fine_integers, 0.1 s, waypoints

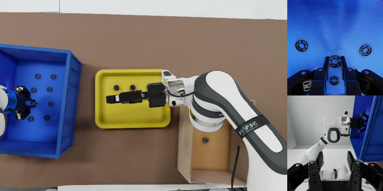R 488 79 299, -11 99 0, -1 0 -100, 55. L 487 455 40, -1 0 -100, 100 3 -1, 23. Camera 457 2 862, 8 -4 -100, 0 -100 4
48769,7893,29878,-15698,-826,914,5460,48676,45476,4044,-21853,-22484,22,2321

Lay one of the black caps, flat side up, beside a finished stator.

48707,7937,29887,-15804,-837,893,5396,48672,44476,13044,-21972,-22405,78,23
